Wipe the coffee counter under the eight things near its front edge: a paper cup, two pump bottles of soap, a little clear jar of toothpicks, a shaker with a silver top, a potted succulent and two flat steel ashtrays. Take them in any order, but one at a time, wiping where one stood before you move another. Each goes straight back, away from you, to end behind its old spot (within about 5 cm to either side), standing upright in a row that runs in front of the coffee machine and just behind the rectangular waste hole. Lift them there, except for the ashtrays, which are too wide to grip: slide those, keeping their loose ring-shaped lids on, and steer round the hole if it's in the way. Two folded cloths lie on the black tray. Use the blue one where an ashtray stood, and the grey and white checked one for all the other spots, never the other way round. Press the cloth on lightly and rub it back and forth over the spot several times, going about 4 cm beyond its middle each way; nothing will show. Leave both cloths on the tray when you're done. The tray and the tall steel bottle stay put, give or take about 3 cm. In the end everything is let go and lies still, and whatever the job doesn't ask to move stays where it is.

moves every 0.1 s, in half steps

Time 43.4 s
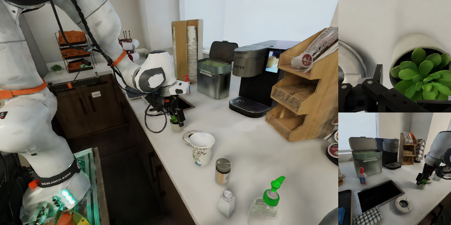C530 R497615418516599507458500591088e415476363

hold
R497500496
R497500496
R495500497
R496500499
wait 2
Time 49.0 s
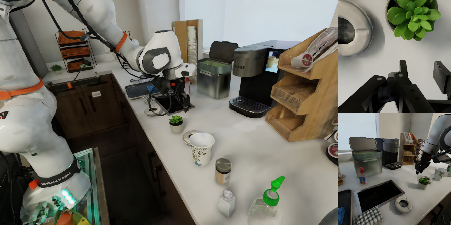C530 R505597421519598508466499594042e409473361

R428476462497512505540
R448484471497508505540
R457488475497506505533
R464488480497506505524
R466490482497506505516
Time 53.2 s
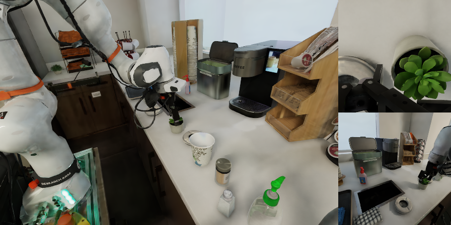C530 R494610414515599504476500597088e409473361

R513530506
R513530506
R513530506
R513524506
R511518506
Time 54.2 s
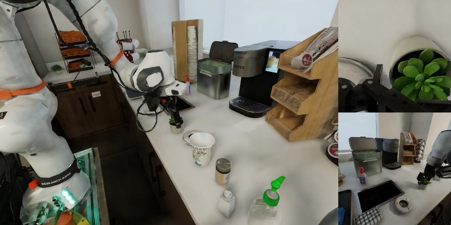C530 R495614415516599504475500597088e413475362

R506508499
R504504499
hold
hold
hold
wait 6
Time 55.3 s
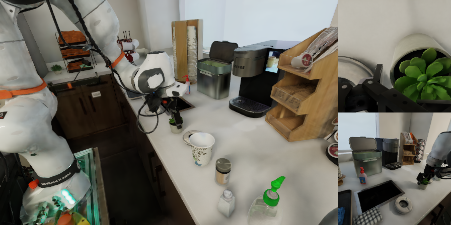C530 R496615415516599504475500597088e414475362

hold
hold
hold
hold
R498498498500500500460
R498498498500500500460
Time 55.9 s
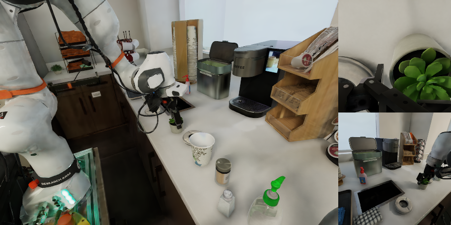C530 R496615415516599504475500597081e414475362

R498498498500500500460
R498498498500500500460
R498500498500500500460
R498500498500500500460
R498500498500500500460
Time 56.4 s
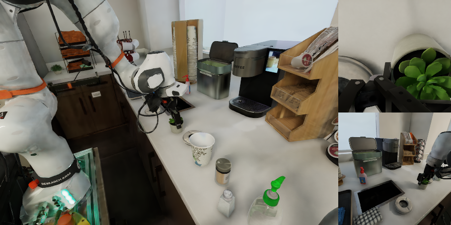C530 R496615415516599504475500597071e414475362

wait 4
R502472500
R506444501
R528436511500498500490
R551436522500494500490
R571456532500492500490
R584478538500490502490
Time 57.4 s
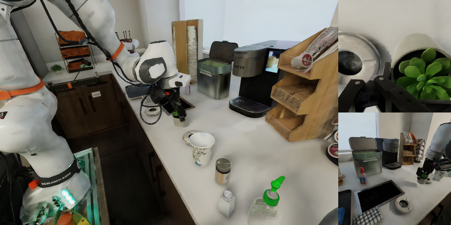C530 R502605417519598504474501597071e411474361

R592498541501490504490
R599512543501490506490
R603518545501490506490
R608520546499490506490
R610518546499488504490
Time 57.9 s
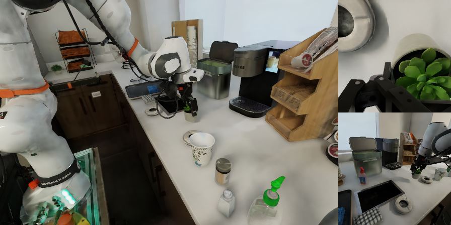C530 R516604423518598505471500596071e421478364

R610516546499488504490
R612516545499488504490
R611516543498488502490
R611516543498488502490
R611518543498488502490
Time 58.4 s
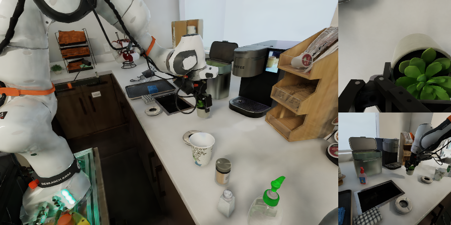C530 R532604429517598506467500594071e433485368

R611518543498488502490
R611518543498488502490
R613518543498488502490
R613518543498490502490
R611520541498490500490
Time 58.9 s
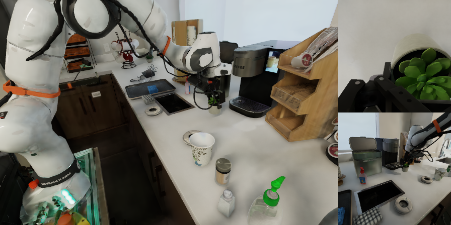C530 R546604435516598507463500593071e443494372

R604524538498490500490
R587526533498490500490
R570536526498492502490
R556542519498494500490
R547544512
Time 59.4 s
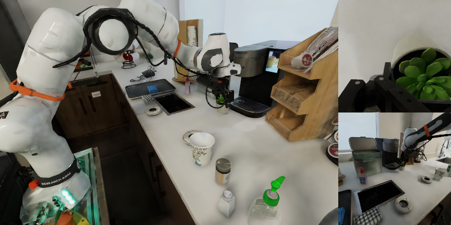C530 R558607440516598507460500592071e451504376

R538538508
R529534505
R525530502
R522530500
R520530500
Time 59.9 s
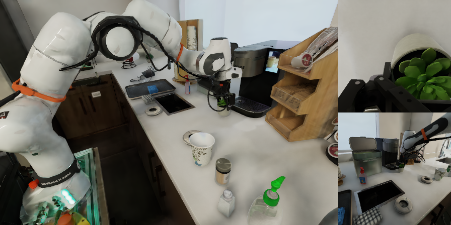C530 R560611441516599507460500592071e454508377

R520532500
R520528500
R522522500
R522516500
R522514500
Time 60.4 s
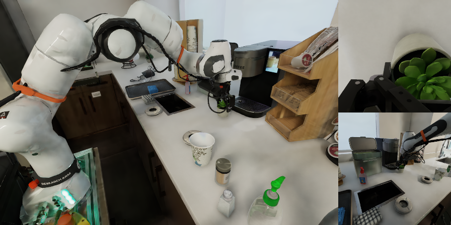C530 R560613441515599506460500592071e454509377

R522512500
R522514500
R520512500
R514510502
R509506503
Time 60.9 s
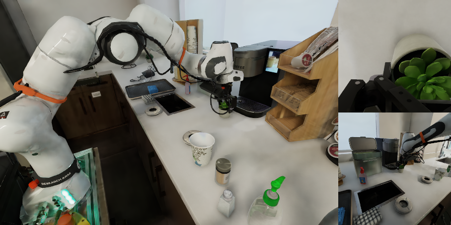C530 R562615441516599506459501591071e456511378

R505502503
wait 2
R496500501
R496500501
R496500501
R496500501
R496500501
R496500501
R496500501
R496500501
R496500501
R496500499
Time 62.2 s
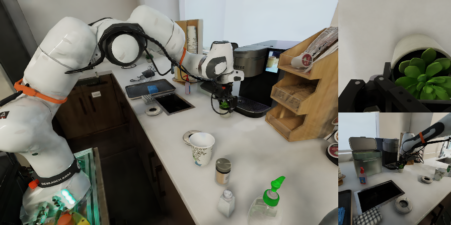C530 R563615441516598507459501591071e456512378

hold
R498500498
R498500498
R498500498
R497500496500500502517
R498500498500500502517
R493472495500500502517
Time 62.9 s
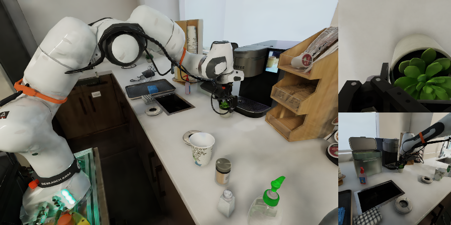C530 R563615441516598507458501591080e456511378

R489442494500500502512
R484414491
R477394486
R467388487501498504500
R456392490501494504500
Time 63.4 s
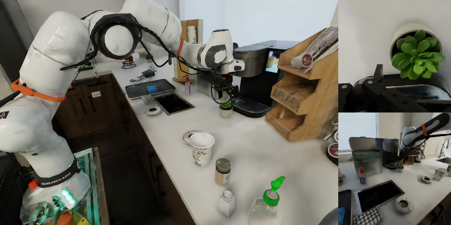C530 R563603442518598507458501591088e453507377

R434420504499486506500
R414448517499476508500
R400476530499470508500
R395494537499468508500
R395502537499466508500
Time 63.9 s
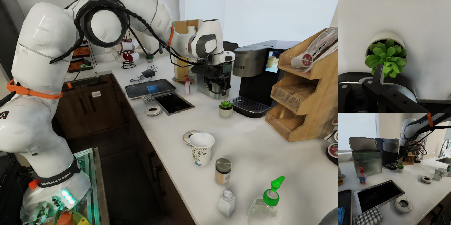C530 R551594447515599507446502584088e447499375

R399504538501466506500
R405502539503464504500
R406500541503466504500
R408498541503466504500
R408498541503466504500
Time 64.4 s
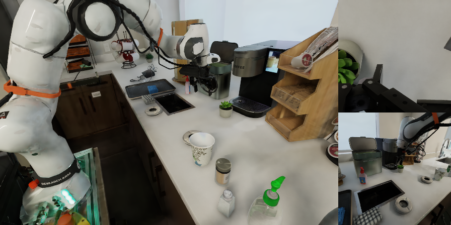C530 R533597457509599509427501569088e442494376

R408498543505466503500
R408498543504466501500
R410498542504466501500
R410498542504466501500
R412498542504466501500
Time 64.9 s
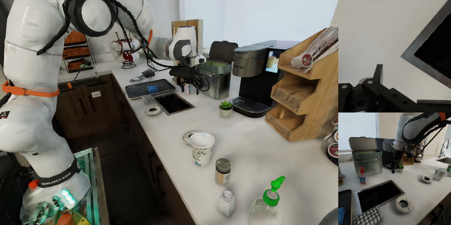C530 R517599466506599511414499551088e438491377

R412498542506466501500
R412498542506466501500
R414498542506466501500
R414498542506466501500
R414498544506466501500
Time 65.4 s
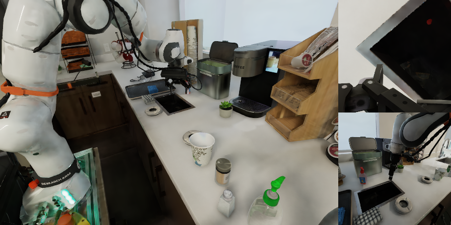C530 R501601476502599514405498530088e435490378

R414498544506466501500
R416498543506466501500
R416498543506466501500
R418498543506466501500
R419498545508466501500
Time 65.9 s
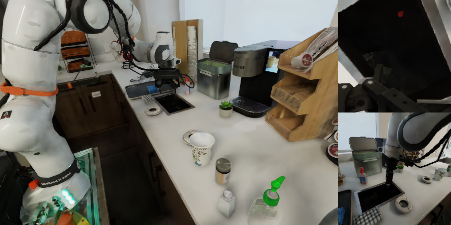C530 R487602484499599516401497510088e433489380

R419498547508468501500
R419500549508468501500
R419502549508468501500
R420504551508466501500
R420506553510466500500
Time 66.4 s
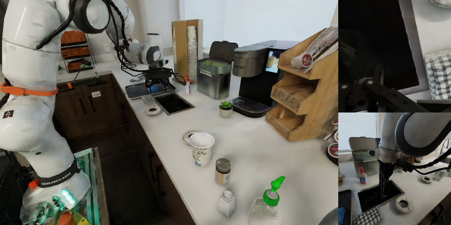C530 R469603493495598518401498486088e431489383

R428508551510468500500
R437508548508472501500
R450508541508476501500
R473506529506484499500
R480506526506486499500
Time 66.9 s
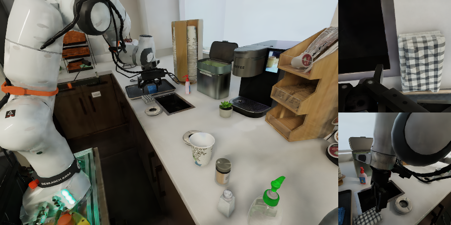C530 R457604500492598520404498471088e430489385

R484504523506488499500
R484504523506488499500
R486504523504490499500
R488504522504492499500
R490504522504492499500
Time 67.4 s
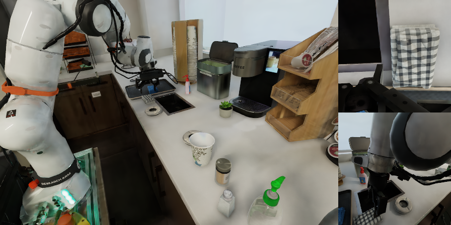C530 R453605502490597521406498465088e430490386

R490502522504492499500
R490502524506492499500
R496500521504494499500
R501500518504496499500
R505500515
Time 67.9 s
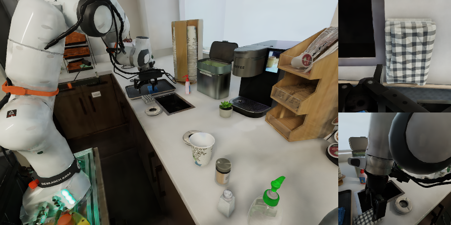C530 R451605503490597521408499462088e430491387

R507500515
R509500515
R509500515
R506500513
R506500511
R505500507
R505500505
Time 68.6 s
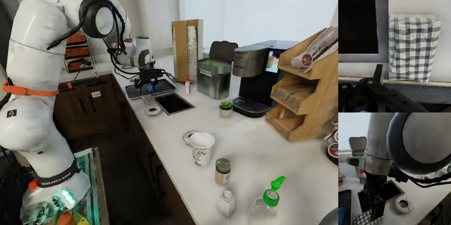C530 R451605505490597522408499461088e430491387

hold
hold
hold
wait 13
R496520503
R495536507
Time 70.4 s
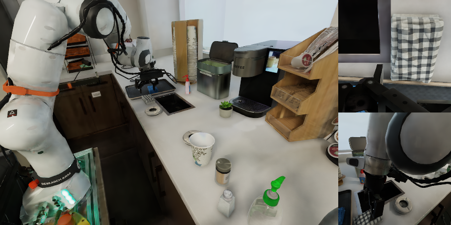C530 R452606505490597522408500461088e431492388

R494550511
R492544514
R493542517
R496536521
R498532521
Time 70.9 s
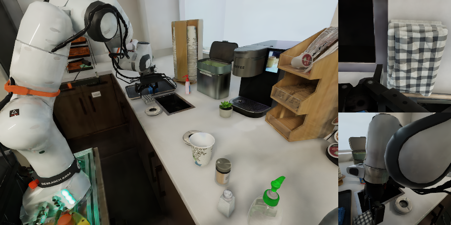C530 R451613505490597521409499459088e432494390

R500530520
R500528520504506501500
R500526520504506501500
R498526521
R497524519
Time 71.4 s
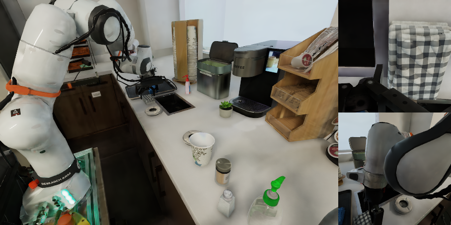C530 R450617506490597521409500459088e433496392

R497518519
R499512516
R501508516
R500506514
R500506514
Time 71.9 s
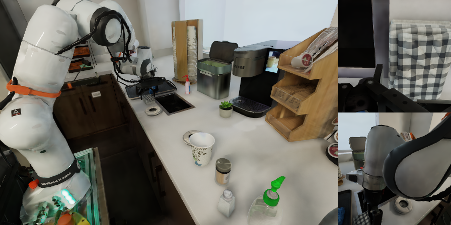C530 R450618507490597522408500460088e433497393

R500506510
R499506508
R501504504
hold
hold
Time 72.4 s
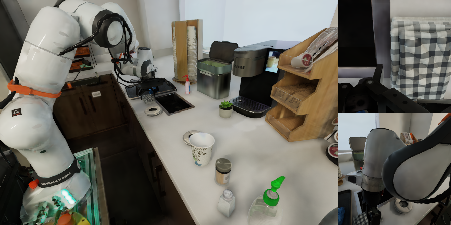C530 R450619509490597523408500461088e434499394

hold
hold
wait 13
R500498498498498498460
R500498498498498498460
R500498498498500500460
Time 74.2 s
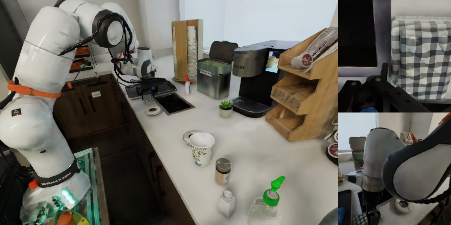C530 R450619509490597523408500461072e434499394

R500498498498500500460
R500498498498500500460
R499498496498500500460
R500498498498500500460
hold
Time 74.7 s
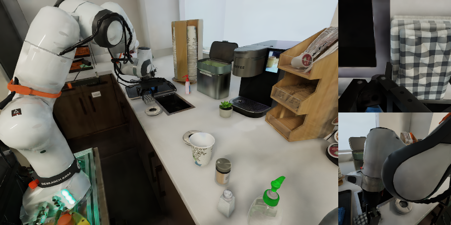C530 R450619509490597522408500461068e434499394

hold
hold
hold
R500472500
R500444500
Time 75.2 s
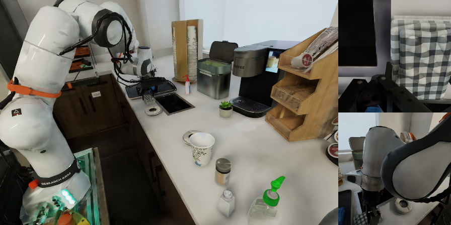C530 R451618509491597522408500461068e433498393

R503420493500504500490
R502406487502510502490
R510422464503524504490
R518446440501536504490
R526478416501546504490
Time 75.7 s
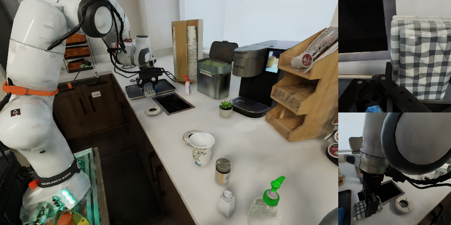C530 R454604506494597523404501471068e428491388

R528498404501550504490
R529506401502552502490
R532506403502554502490
R530504403504554499490
R530502405504554499490
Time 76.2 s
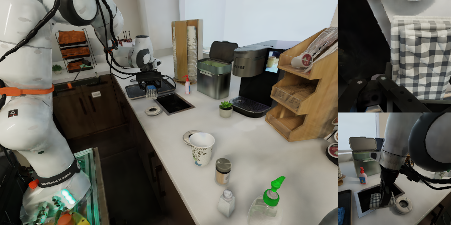C530 R461604493500597522400500500068e423484382

R530502405504554499490
R530502405504554499490
R530502407504556499490
R530502407504556499490
R529504410504554499490
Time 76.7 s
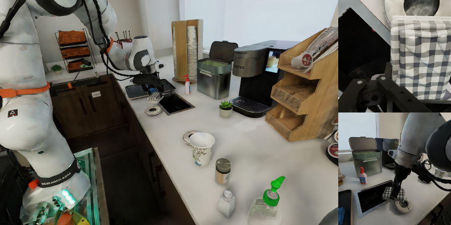C530 R469603476509598520407501536068e416479375

R529504410504554499490
R529504410504554499490
R529506410504554499490
R529506410504552497490
R531506409504552497490
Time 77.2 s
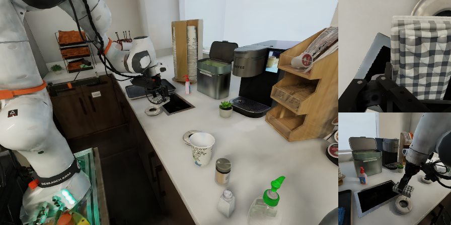C530 R476603462514597517425500566068e411476370

R531506409501552496490
R533508409501552496490
R533508411501550496490
R531508411502550498490
R531508411502550498490
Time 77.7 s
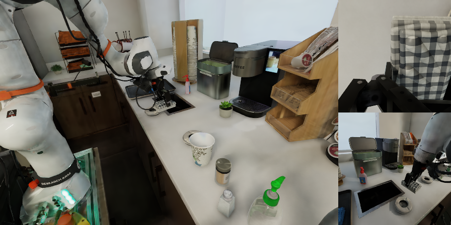C530 R483602447520597511451500587068e408474366

R531510411502550498490
R531510411502550498490
R529510412500550498490
R529510412500552498490
R529510410498552498490
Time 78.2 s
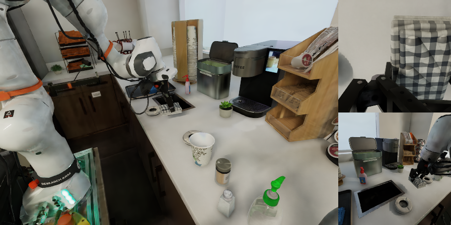C530 R490602434523597506479499598068e407473363

R527514410498550498490
R527520410498550500490
R519538426498540500490
R510554441498530500490
R500552464498516500490
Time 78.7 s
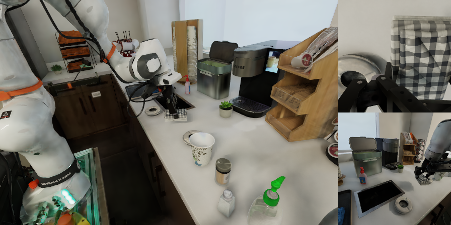C530 R497604420525597498509500600068e407473361

R495562485498508502490
R495562497
R496564503
R498554502
R499550504
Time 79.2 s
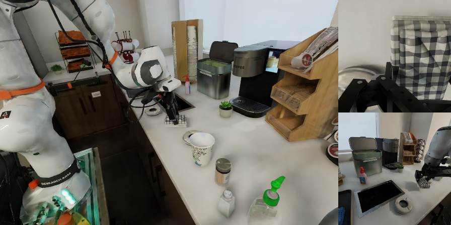C530 R496611417524597495513502599068e412474363

R499544504
R499542504
R499542504
R499544506
R499544506
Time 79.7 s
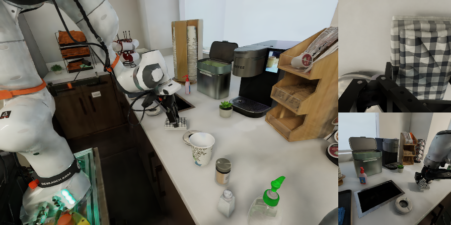C530 R496614417524597495513502599068e414475364

R499538506
R499532508
R499526508
R500524510
R500522510
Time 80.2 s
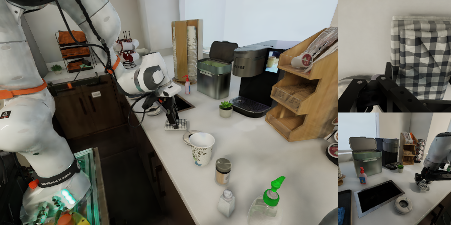C530 R496616417524597495513502599068e416476364

R499522508
R501520506
R501516504
R503508504
R501502504
